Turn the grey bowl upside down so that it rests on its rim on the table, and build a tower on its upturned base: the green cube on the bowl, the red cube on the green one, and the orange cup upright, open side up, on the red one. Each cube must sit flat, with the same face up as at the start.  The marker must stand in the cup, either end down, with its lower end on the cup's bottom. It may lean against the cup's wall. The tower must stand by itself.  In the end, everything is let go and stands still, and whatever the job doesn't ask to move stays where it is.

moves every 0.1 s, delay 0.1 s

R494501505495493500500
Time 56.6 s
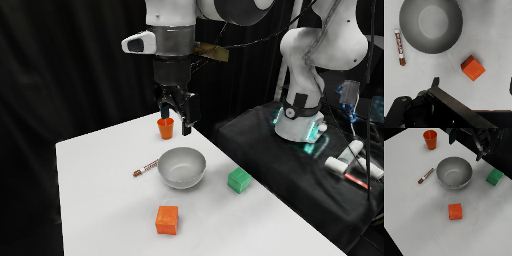C534 R488568350498600499563501422085e584459412

R489502510490486500500
R484508515486481500500
R482513519484479500500
R483518519484478500494
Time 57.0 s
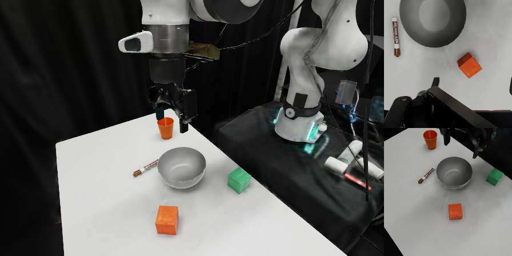C534 R485569353499600490573494432085e583459413

R484521516483478501494
R484523513483478501483
R484524511484478501488
R483525511484478501478
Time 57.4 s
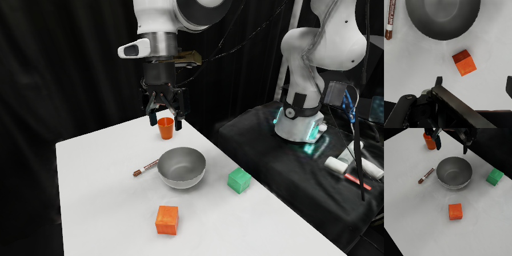C534 R481575359504596474587483453073e579460413

R482524509484478501489
R482523508483477500479
R481522507483477500489
R480522506483477499478
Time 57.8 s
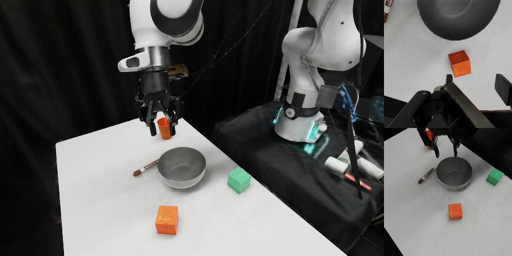C534 R478583364511591461595479478050e572463412

R480523505483477499489
R481524503482477499488
R481525502482477499500
R482527501482477500500
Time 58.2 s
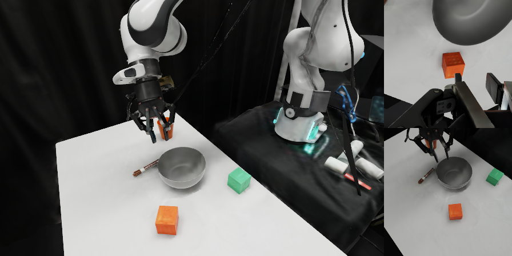C534 R474591367523584451597476505033e560469412

R482527499481477500500
R484527497481477500500
R485527495481477499500
R487518494485485499500
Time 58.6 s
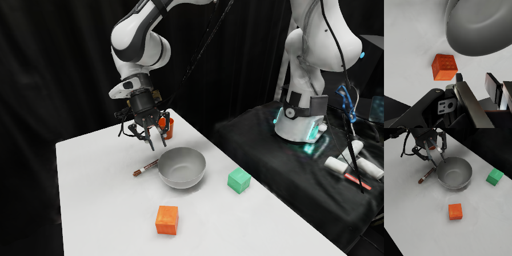C534 R472600370536576446592479532032e547478412

R489517493486486499500
R492514492487486500500
R494512492487486500500
R494507494491490500500
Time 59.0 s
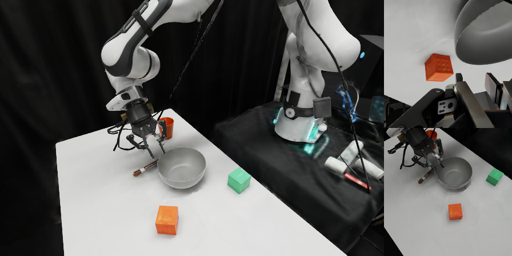C534 R471607369545569443586483548032e537488413

R495507496492491500500
R497505497493491500500
R499504497493491499500
R500505498494491499500
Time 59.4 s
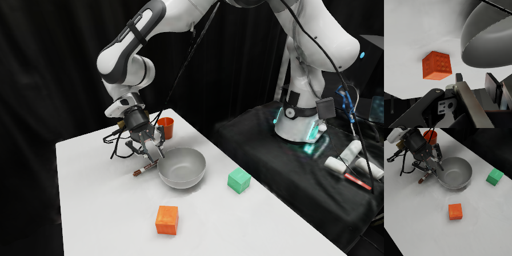C534 R470610368550565442582487556032e533494414

R500507498494491499500
R501507499494491500500
R500505500495492500500
R499502501497494500500
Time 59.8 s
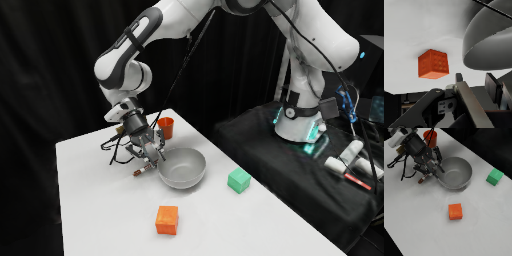C534 R471613366554562443578490562032e531498414

R498499502498496499500
R499497502498497499500
R499496502
R500497502
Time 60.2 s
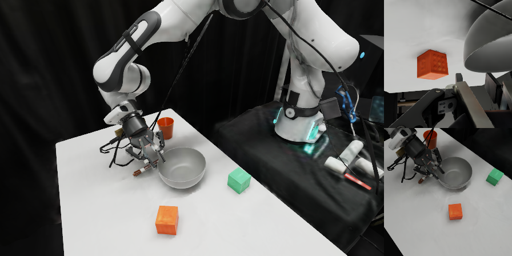C534 R471613366556561443576491564032e529501414

R499498502
hold
hold
hold
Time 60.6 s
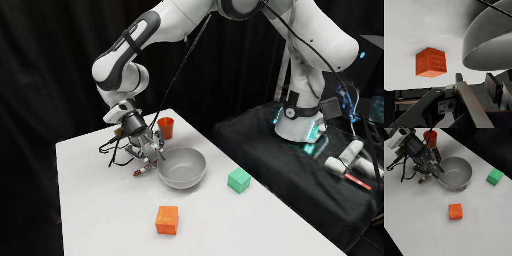C534 R470613367557560443575491565032e529501415

hold
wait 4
R503509494
R506519488
R510527484
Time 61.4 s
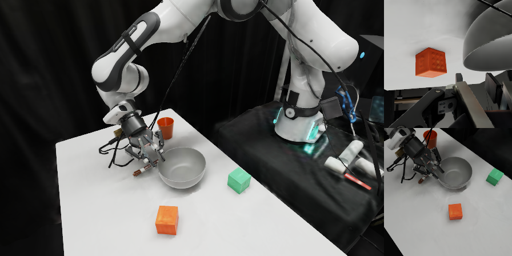C534 R471613366557559443575491566032e528502415

R512534482
R511531484
R510526487
R507516491
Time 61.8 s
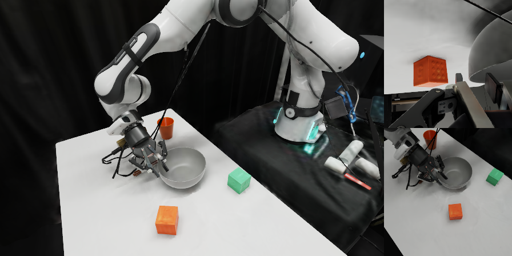C534 R474621362559558444574490567032e527506413

R504509495501502502500
R502504497501503502500
R502502497501503502500
R502501497500503502500
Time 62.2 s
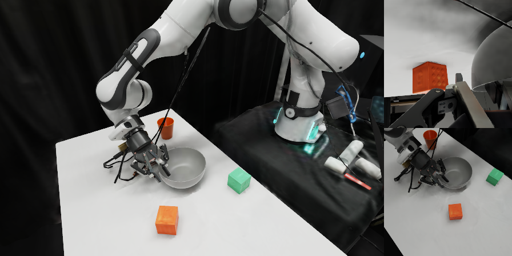C534 R474624361559559444573490567032e527507413

R503501497
R503499497
R503497497
R502495498500501500469
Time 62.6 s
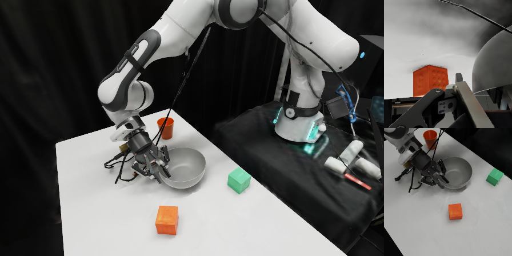C534 R475626361557560444574491566032e527507412

R501495499500501500469
R499497500500500500471
R499500500500500500485
R499502501500500500494
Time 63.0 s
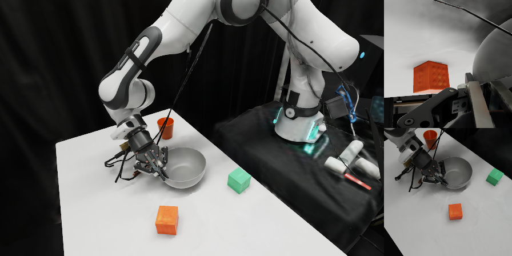C534 R475624360557560443575491566006e528505412

R499503501500500500494
R499503500500500500494
R500503500
R500503500
R500503500
R500502500
R500495500
R500488500
R499481499503501498495
R499474498506502497495
R499475497513505493495
R501479495518508489495
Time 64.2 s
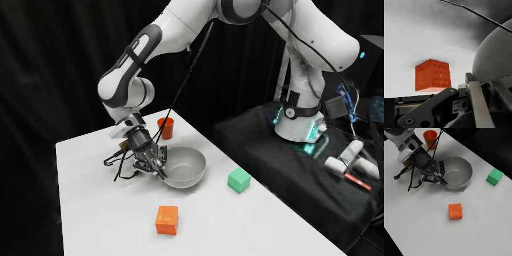C534 R474622360556561444576489564006e528504411

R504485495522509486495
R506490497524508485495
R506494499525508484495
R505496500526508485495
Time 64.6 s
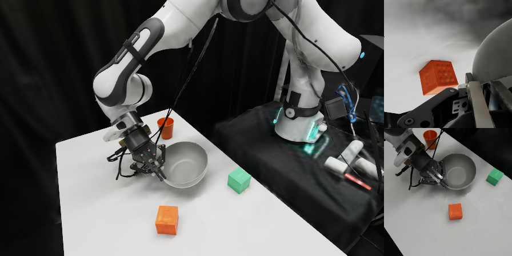C534 R475619356557564449580470552006e530501407

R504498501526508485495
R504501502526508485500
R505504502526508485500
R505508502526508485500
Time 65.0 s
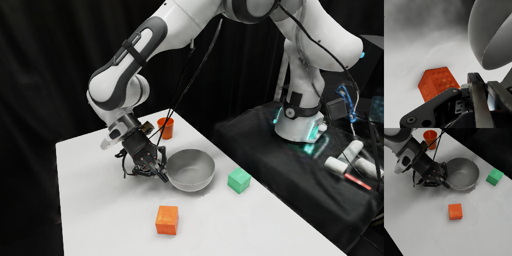C534 R478619354562567458579449534000e531502402

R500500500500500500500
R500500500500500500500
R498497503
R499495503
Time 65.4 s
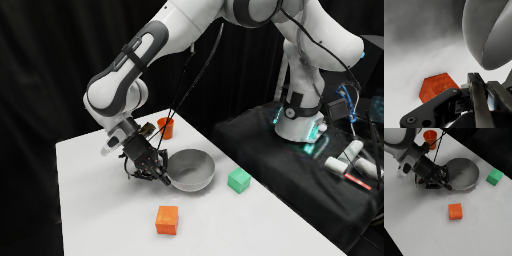C534 R479620353564567462577443528000e531503400

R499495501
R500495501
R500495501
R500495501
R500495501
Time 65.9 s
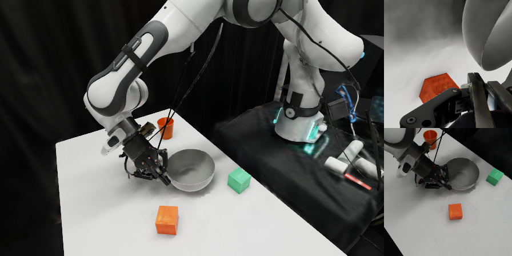C534 R479620353564567461577443528000e531503400

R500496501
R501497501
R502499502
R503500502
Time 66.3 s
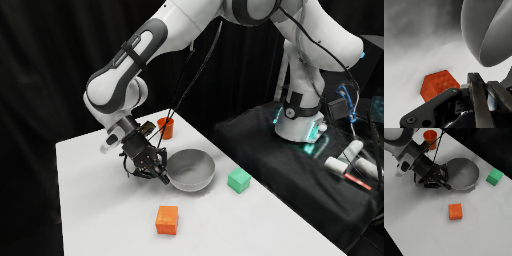C534 R479619353563567460577442526000e531503401

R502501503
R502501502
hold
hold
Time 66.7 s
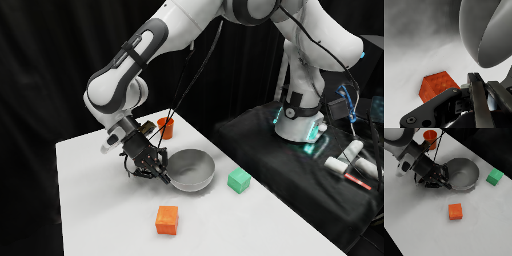C534 R479619353564567461577442527000e531502402

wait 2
R499494502494496504500
R499488503488493507500
R498484507483489510515
R497482511480488512515
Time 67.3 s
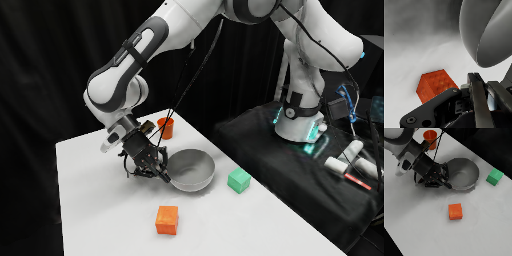C534 R479617353563567461577446533001e531501402

R497484514478488512528
R497487516478488513516
R498491515480489512514
R498494512482491510500
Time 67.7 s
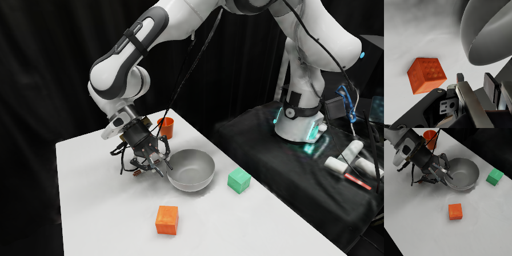C534 R478612358561565455577463552029e532497407

R498497509485493509500
R498498505488494507500
R498501503487494507500
R499504502486494508500
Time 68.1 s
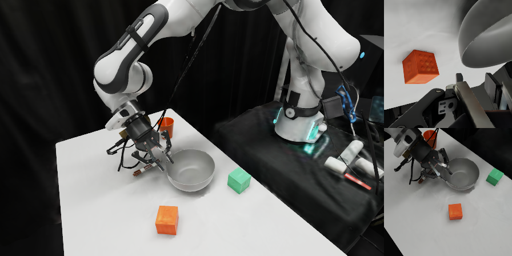C534 R478611362560564452575475562031e532496411

R500506502485493508500
R499506502488495506500
R497505500491498505500
R495504497494500503500
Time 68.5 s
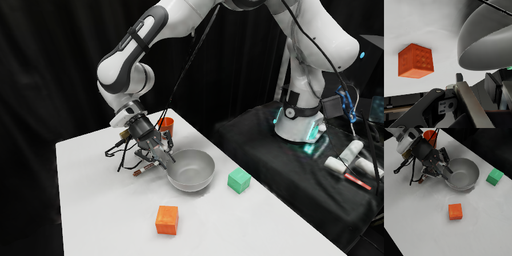C534 R480612364561562450571486569031e532496413

R494503496495501503500
R494503495496501502500
R494503496496501502500
R495503496496501501500
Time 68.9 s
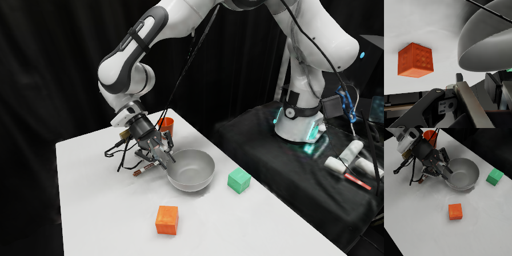C534 R479612364560562449571488570031e532496413

R496502497497501501500
R497503498
R498503498
R499502498
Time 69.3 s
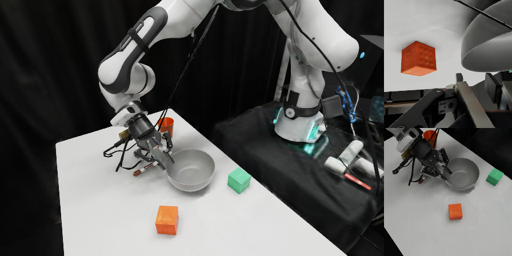C534 R479613363559561447571491570031e532496414

R499501498
hold
hold
R498499500
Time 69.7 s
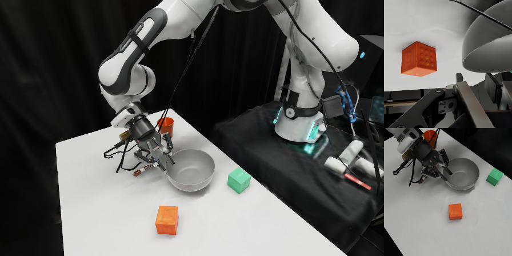C534 R479613363559561447571491570031e532496414

R498499500
R498499500
R498499501
hold
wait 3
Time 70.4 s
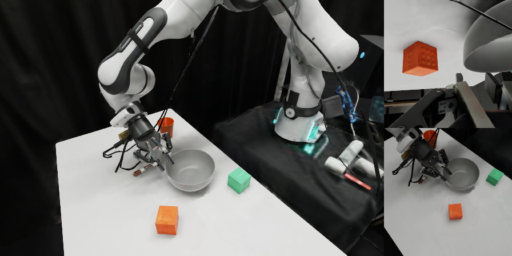C534 R478613363559561447571492570031e532497414

hold
R505510495
R509520490
R512528486
R515533483
R515529484
R514522487
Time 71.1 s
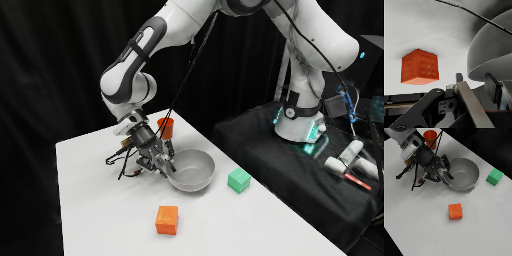C534 R480620360560561447571490570031e530500413

R511513492
R508506496
R506501498
R505499498
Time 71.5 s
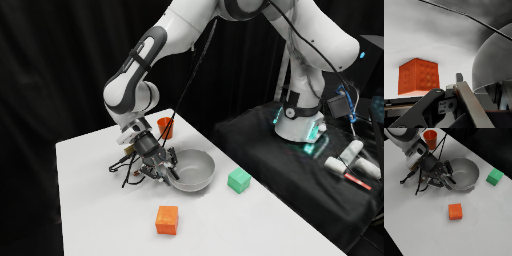C534 R482625358560561448571490570031e529502411

R505499498
R506499499
R505498499
R504497500
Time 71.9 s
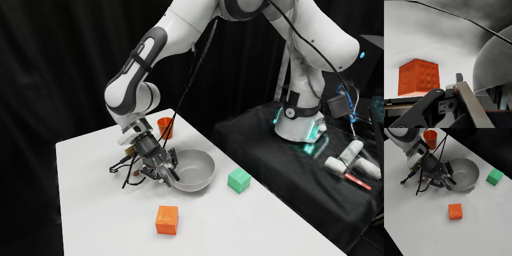C534 R483625357559561447571491570031e529502411

R502495500500500500470
R501496500500500500470
R500498501500501500472
R500500501500501500486
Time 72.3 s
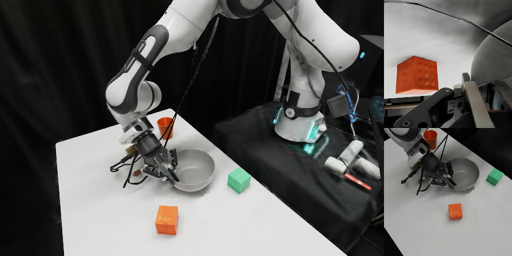C534 R484624357559561447571491570010e530500411

R500502501500500500495
R500502501500500499495
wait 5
R500494501
R500487501
R499480500503501498496
R499474499506502496496
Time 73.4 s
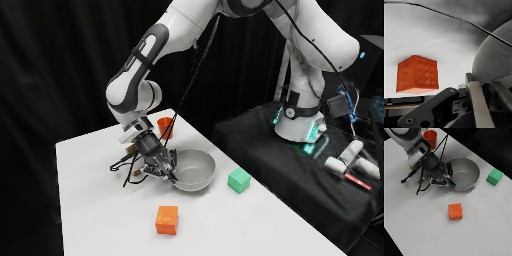C534 R484624357559561447572491569005e530500411

R498475497513505493496
R498479495519507490496
R499487495523508489496
R500493495525507488496
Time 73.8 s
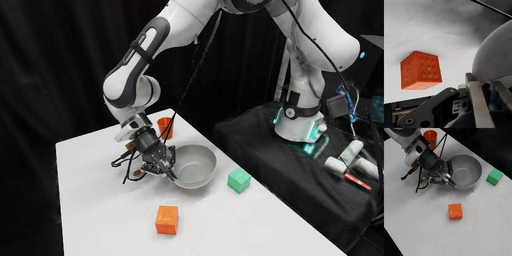C534 R483619355559562448576480562005e532498410

R500497497526506487496
R500499498526506487496
R499502499527507487496
R498506499527507487496
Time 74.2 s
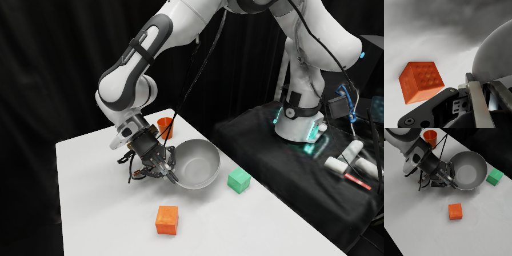C534 R485618353563565457577457548005e533498405

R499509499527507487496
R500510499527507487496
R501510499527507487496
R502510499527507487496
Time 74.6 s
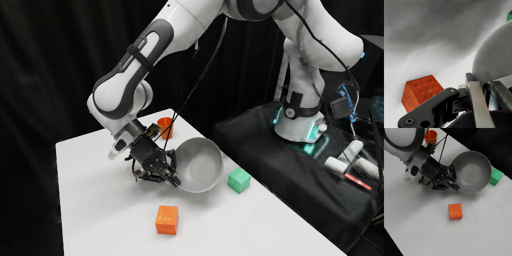C534 R487620351568565466573437527005e532501400

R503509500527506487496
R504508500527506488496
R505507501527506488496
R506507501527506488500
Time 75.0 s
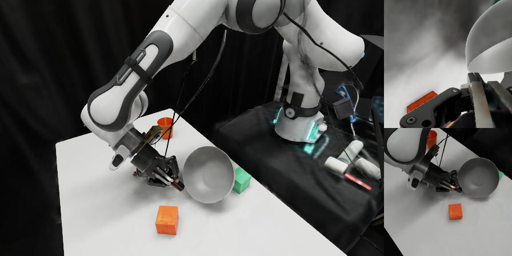C534 R490622349574562474565424504001e531507396

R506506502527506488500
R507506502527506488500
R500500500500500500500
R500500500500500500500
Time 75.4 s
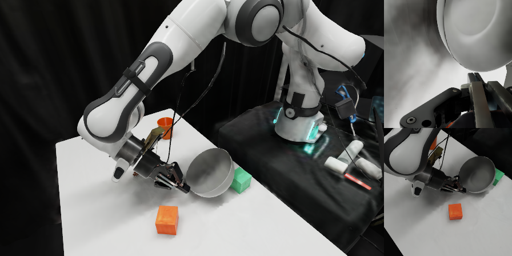C534 R494623348580557480554418482001e530512393

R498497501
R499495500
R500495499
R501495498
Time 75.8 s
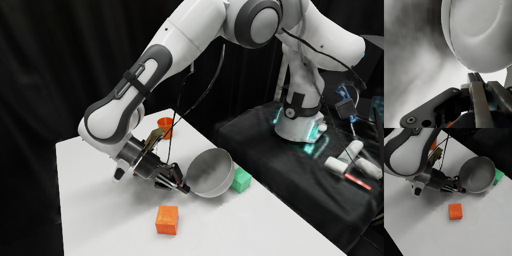C534 R494624348580557480554418484001e529513393

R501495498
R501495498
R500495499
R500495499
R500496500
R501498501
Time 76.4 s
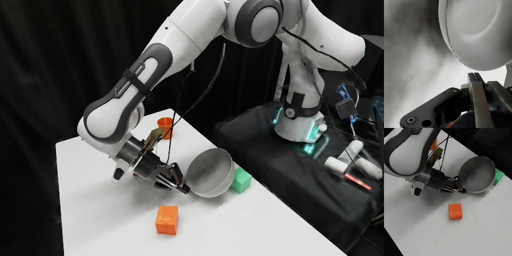C534 R494623348580557480554418483001e530513393

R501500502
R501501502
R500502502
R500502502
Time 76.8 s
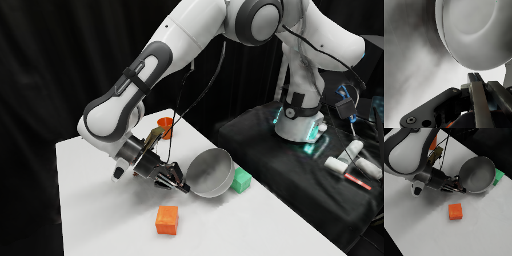C534 R494622348580556479554417482001e530512393

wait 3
R498494508500505506500
R497487515499510511500
R499481525498514515514
R503475532497517516510
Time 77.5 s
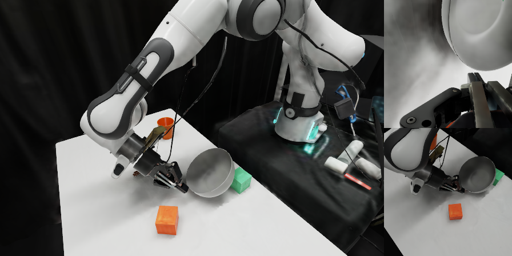C534 R492623350575562476558421479001e531507395

R505476536495519517521
R507480536495519517511
R507485536495519517519
R506489534495519517508
